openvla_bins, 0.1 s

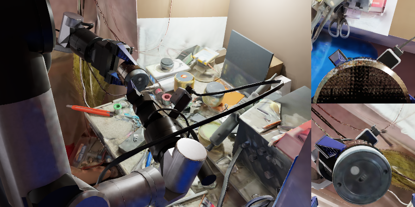R -38 -30 873, -28 -65 71, 55 50 67, 92. L -68 -84 930, 79 49 -37, 25 -80 -54, 68. Camera 779, 0 -74 -67

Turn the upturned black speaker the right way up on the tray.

129 134 126 118 134 127 226 126 131 130 139 131 132 67
